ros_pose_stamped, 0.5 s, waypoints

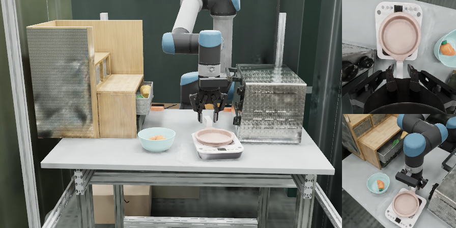R 528 48 83, 0 0 -100, 16 -99 0, 42. Camera 1882 -26 515, -95 -4 -30, -4 100 0
pose: {position: {x: 0.5285, y: 0.0478, z: 0.0826}, orientation: {x: 0.997, y: 0.082, z: 0.002, w: 0.002}}
gripper: {position: 0.0423}

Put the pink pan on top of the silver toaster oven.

pose: {position: {x: 0.5269, y: 0.0505, z: 0.0696}, orientation: {x: 0.997, y: 0.082, z: 0.001, w: 0.002}}
gripper: {position: 0.0019}
